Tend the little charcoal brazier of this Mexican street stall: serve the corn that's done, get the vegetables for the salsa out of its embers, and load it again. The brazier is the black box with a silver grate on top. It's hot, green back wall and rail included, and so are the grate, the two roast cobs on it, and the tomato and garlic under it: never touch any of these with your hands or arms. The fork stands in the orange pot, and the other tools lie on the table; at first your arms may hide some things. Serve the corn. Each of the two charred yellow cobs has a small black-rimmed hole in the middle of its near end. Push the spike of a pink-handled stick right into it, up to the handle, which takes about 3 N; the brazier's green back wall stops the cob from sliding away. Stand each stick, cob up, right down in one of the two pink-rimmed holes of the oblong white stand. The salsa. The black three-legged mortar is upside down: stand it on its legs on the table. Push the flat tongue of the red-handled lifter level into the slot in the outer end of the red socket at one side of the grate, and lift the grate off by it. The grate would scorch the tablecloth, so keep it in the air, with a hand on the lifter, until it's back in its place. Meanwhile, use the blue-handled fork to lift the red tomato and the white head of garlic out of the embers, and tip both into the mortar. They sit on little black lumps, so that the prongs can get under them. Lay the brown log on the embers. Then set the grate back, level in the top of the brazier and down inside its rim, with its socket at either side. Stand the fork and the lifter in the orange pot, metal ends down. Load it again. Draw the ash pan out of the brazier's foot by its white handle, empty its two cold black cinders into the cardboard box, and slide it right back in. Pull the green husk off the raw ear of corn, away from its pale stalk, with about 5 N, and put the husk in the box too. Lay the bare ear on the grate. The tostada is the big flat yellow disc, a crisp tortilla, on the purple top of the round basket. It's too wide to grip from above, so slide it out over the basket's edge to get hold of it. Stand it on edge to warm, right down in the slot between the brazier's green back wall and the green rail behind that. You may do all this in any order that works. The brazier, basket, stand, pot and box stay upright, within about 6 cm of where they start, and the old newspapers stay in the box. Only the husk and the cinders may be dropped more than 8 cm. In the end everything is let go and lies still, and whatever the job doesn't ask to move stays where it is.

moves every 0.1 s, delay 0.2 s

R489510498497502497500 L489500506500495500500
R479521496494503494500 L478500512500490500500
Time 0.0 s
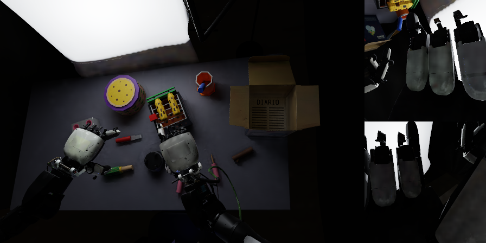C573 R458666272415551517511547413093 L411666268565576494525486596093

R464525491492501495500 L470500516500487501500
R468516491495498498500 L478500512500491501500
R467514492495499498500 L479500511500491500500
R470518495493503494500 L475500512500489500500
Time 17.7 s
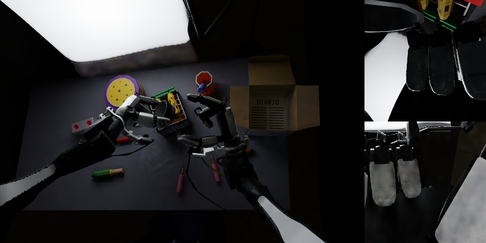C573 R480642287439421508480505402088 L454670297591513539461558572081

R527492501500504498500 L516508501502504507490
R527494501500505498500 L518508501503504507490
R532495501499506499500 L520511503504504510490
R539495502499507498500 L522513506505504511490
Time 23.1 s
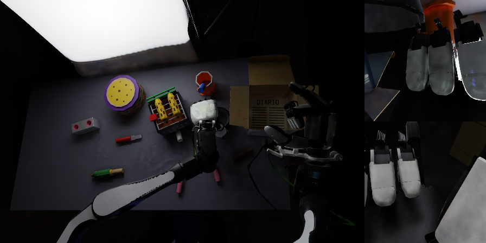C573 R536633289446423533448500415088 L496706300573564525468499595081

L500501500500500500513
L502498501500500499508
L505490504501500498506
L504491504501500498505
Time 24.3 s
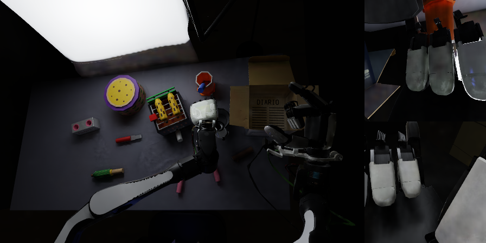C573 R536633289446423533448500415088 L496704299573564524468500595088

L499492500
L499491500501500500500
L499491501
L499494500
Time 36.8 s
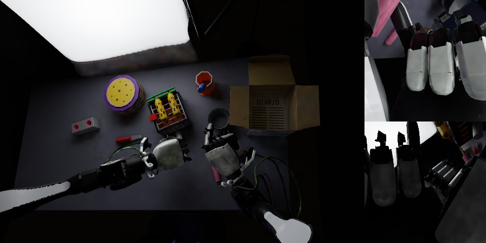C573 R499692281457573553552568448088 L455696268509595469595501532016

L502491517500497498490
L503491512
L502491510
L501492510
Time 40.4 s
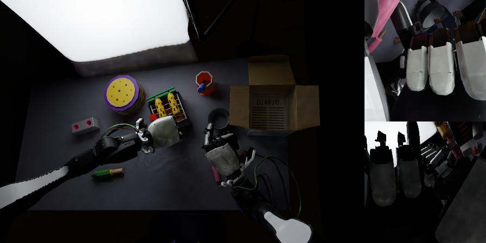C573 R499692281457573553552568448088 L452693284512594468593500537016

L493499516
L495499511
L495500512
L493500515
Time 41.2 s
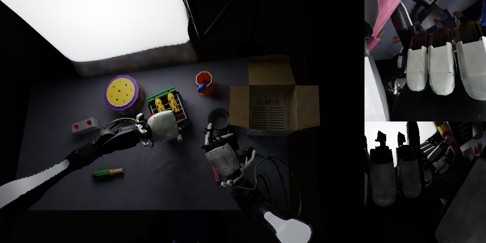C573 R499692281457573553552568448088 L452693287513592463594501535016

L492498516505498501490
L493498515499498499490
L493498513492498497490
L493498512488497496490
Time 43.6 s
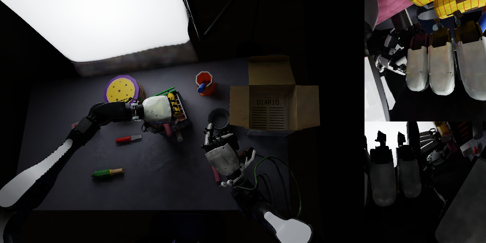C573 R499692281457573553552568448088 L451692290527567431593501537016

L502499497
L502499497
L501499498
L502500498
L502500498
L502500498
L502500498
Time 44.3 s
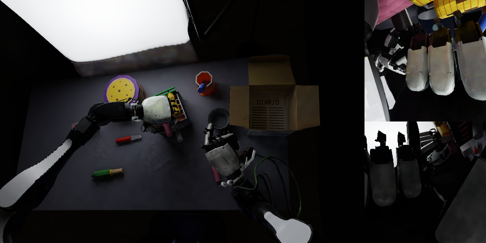C573 R499692281457573553552568448088 L451692290527567431593501537016

R502485500500497497500 L503492494
R503470500499494494500 L505485490
R507459502499494492500 L506480488
R504455505501495495500 L505483488502502500490
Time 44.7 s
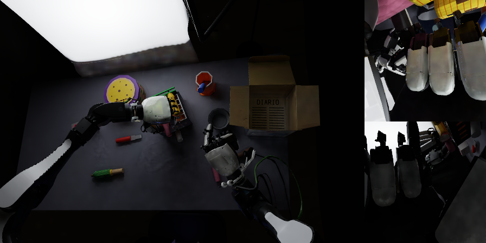C573 R498690280457575550555566448088 L450691289527567431593502538016

R498455504502494498500 L502488488502503501490
R495462503503494500500 L501492489502503501490
R491465507504494502500 L498498481504506503490
R487466511504493505500 L496502472506509505490
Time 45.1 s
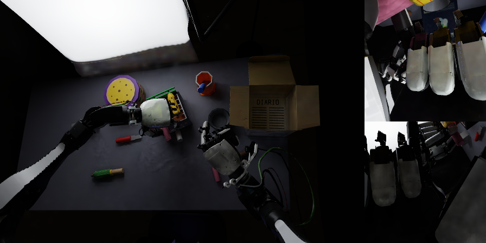C573 R497676281455577546562564454088 L451686285525568431593502536016

R485467512504492506500 L495504467506510505490
R491470519505492504500 L494504464508511505490
R495473525505492503500 L490504462510512506490
R499480523504495502500 L492503469508509504490
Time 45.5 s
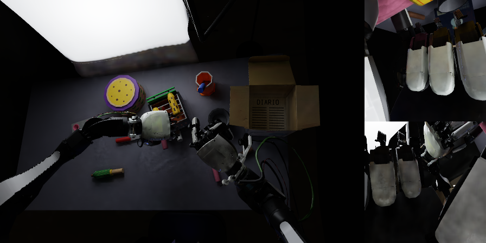C573 R491664283444572541563569464088 L449687277513575435596506527016

R503485528503496498500 L490501470510509504490
R503489533502494495500 L485500470514509505490
R501491537502495496500 L480498475517506504490
R498494535502496497500 L479497481517503502490
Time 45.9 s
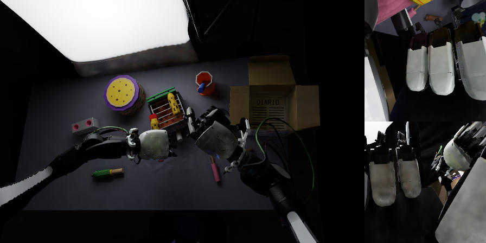C573 R489658291440571536567570473088 L445688266500584446598510516016

R483500528501493498500 L477497496515499501490
R471503523501491500500 L475497506514496501490
R468502519501492501500 L478497511512495501490
R466502519501493502500 L476498515510493501490
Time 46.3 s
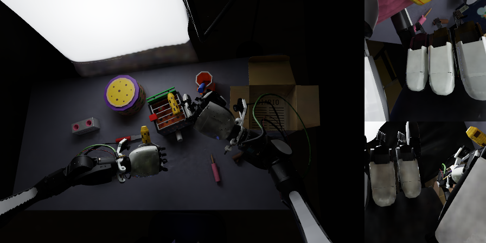C573 R486657302440574532572567480088 L436687262495594465598511516016

R465502520501493501500 L475500517509492501490
R462503521501493501500 L473501520510491501490
R474501514501496501500 L482501513506495501490
R476500516501497500500 L481503511506495502490
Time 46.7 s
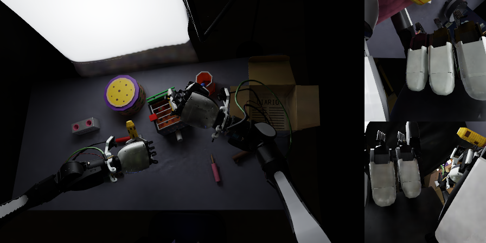C573 R474659308437573526573567488088 L426687268496598478596510528016

R475500521 L475506514507493503490
R471499528501498499500 L470507517509492504490
R477499519 L479504512506495502490
R479499522502500499500 L478507510507496503490
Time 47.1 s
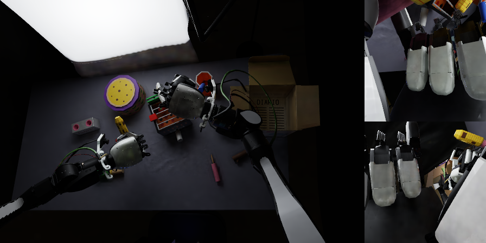C573 R465659314437574524575566492088 L417688274494599487592510537016

R480499527502502497500 L473512508508494503490
R478499533501503496500 L466515508510494505490
R482498522 L477509505506496504490
R481497524501503498500 L479505507507497503490
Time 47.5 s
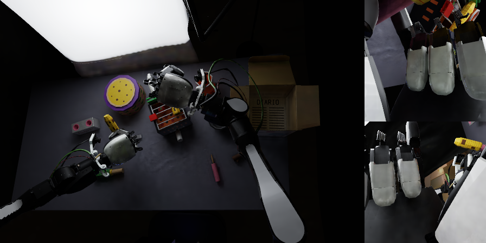C573 R457660323440576526577563493088 L407692278490599497589510545016

R481499529501504496500 L475503511509496502490
R479498535501506495500 L468505513511496504490
R483498523501504498500 L478502510508497503490
R481498517501502498500 L479498512508498502490
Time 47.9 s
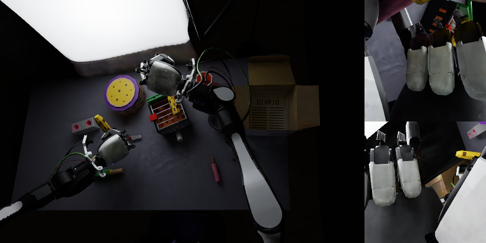C573 R452660333446579529580559489088 L397695281485599507586509550016

R480501516500502496500 L475495516510498502490
R478500520500504496500 L466494520512497503490
R481499513 L475495514508498502490
R477502506500500498500 L478492514508499502490
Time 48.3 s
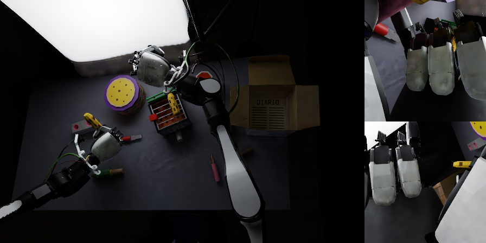C573 R446660340451581532582555486088 L388694285481596518584506554016

R473505504500499497500 L475489516510500503490
R470505504500499496500 L469487519513499503490
R476503502 L476491513509499502490
R472504497500497499500 L480491512509501502490
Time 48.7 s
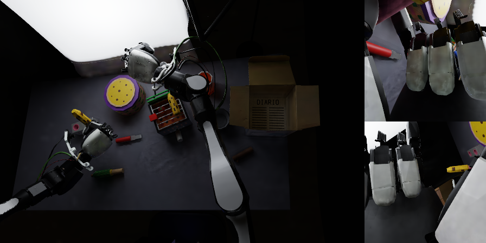C573 R438662343455583532585551485088 L378691291478593530583502555016

R468507494499496498500 L479490512510503503490
R462510491499495496500 L474488514512503504490
R470506492499496498500 L482492510508502503490
R470505490499495499500 L487495505507504502490
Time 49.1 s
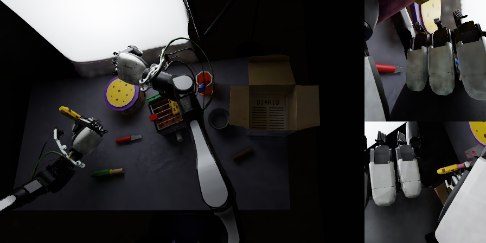C573 R429664342457585531587548488088 L369687296475587542584498554016

R470508488500494498500 L487498502508507502490
R467510486500493498500 L483500501509508503490
R474507488499495499500 L488500502506504502490
R473508485499494499500 L487501499505506502490
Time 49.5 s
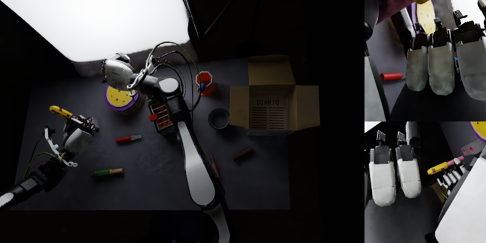C573 R418667339458586528589545493088 L362685298475581554588496548016

R472511483499493498500 L484502495506509503490
R469514481499493498500 L478504493506511505490
R476510485499495499500 L486503496504507503490
R476509483499494499500 L488500497503506502490
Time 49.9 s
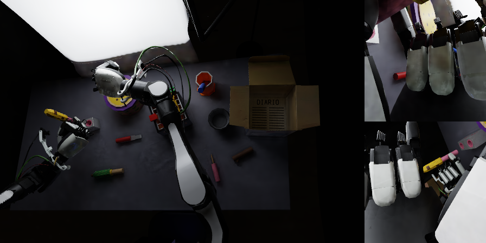C573 R409670333458587524590543500088 L356685297477575562592496539016

R478509483499494499500 L489499496502507502490
R479510484499494498500 L487500496502507503490
R480510485499495498500 L489499497502506502490
R483507488499496499500 L491499498501505501490
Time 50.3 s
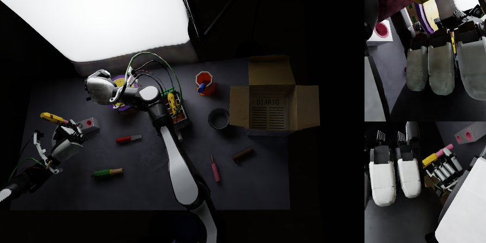C573 R400673327458588520591542506088 L351685295481572566596499529016

R491504493 L495505498501503501490
R497502497 L497508499
L499511498
L499510498
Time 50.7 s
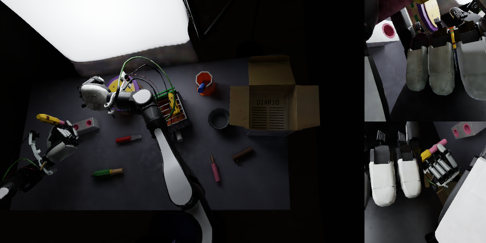C573 R395674323458589518591541510088 L348685294483571569597500524016

L499509499500501500490
L499508500
L499508500
L500505499
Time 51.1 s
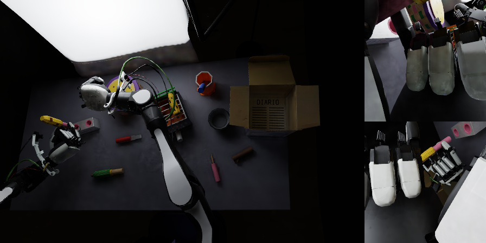C573 R395674323458589517591541510088 L348689294483571569597500523016

L500503499
hold
hold
hold
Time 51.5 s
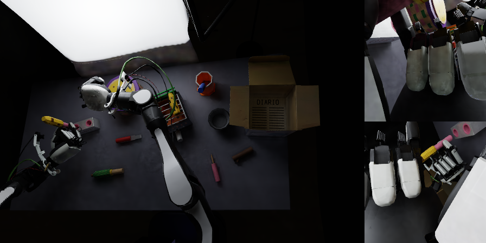C573 R395675323458589517591541510088 L348691294484571569597500523016

hold
L501501501
L501501503
L501504503
L501506502
L500508501
L500507500
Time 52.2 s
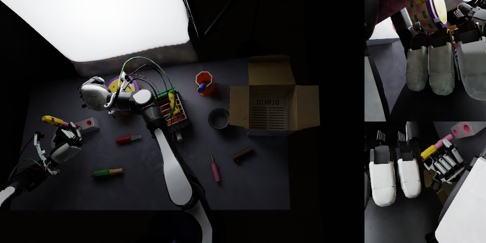C573 R395675323458589517591541510089 L348691294483571569597501523016

L500504500
hold
hold
hold
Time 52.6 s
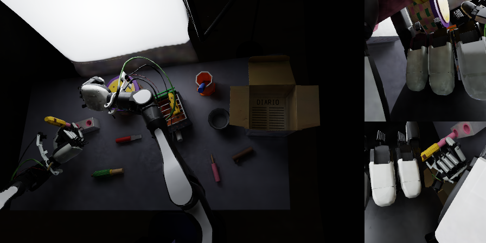C573 R395675323458589517591541510089 L348694294484571568597500523016

hold
L500500502
L500501503
L501501502
L501502500
L501503500
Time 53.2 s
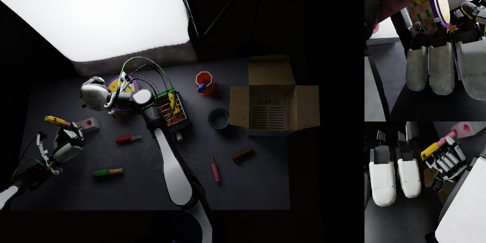C573 R395675323458589517591541510089 L348694295483571569597501523016

L500505500
L500507500
L501508500
L501509499
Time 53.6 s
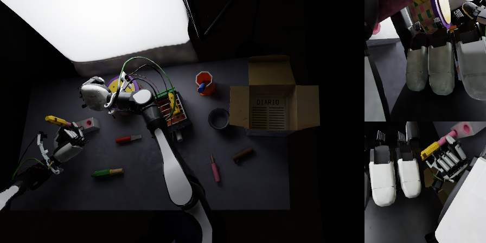C573 R395675323458589517591541510089 L348695295483570569597501523016

L501512499
L500513498
L500515497
L500517497497500500490
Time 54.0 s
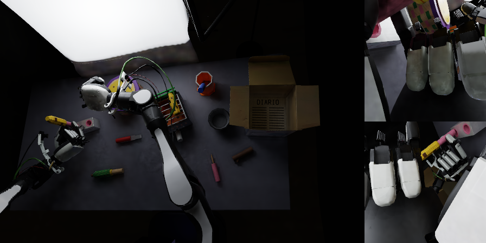C573 R395675323458589517591541510089 L348695296484568571597499522016

L501518497496500500490
L501518496495499501490
L501517495495499501490
L501517494495499501490
